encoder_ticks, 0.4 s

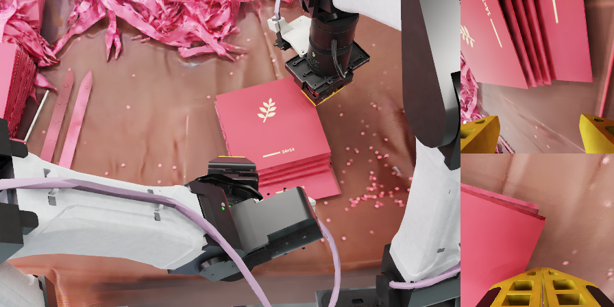R joints 11 107 72 -54 3 -19, 328 -172 49, 2 -4 -100, 50 -86 5, 0. L joints -77 91 41 -22 -42 26, 173 -22 54, 70 -6 -71, -71 8 -70, 61. Camera -126 -6 724, 47 -3 -88, -7 -100 -1
2178,3268,2864,1432,2077,1831,0,1177,3084,2509,1796,1571,2346,61

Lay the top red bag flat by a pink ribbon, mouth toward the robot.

2177,3272,2865,1435,2073,1828,0,1177,3084,2509,1795,1571,2345,60
